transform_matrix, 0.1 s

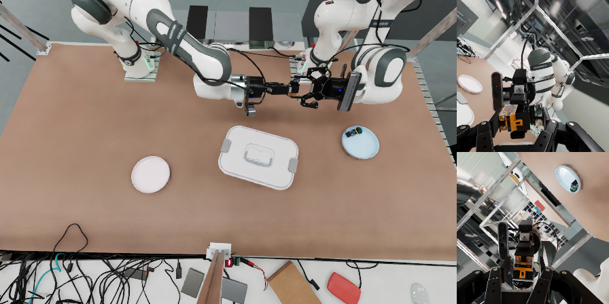R 398 258 375, 1 100 0, -71 1 -71, 51. L 396 258 380, -3 -100 2, -70 3 71, 66. Camera 836 28 933, -33 0 -95, -2 100 0
right matrix: 0.706 -0.708 0.014 0.398 -0.010 0.011 1.000 0.258 -0.708 -0.707 0.001 0.375; gripper: 0.051
left matrix: 0.710 -0.704 -0.030 0.396 -0.010 0.032 -0.999 0.258 0.704 0.710 0.015 0.380; gripper: 0.066

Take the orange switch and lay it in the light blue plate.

right matrix: 0.707 -0.707 0.014 0.398 -0.010 0.010 1.000 0.258 -0.707 -0.707 0.000 0.374; gripper: 0.062
left matrix: 0.708 -0.706 -0.020 0.399 -0.013 0.015 -1.000 0.260 0.706 0.708 0.001 0.376; gripper: 0.026
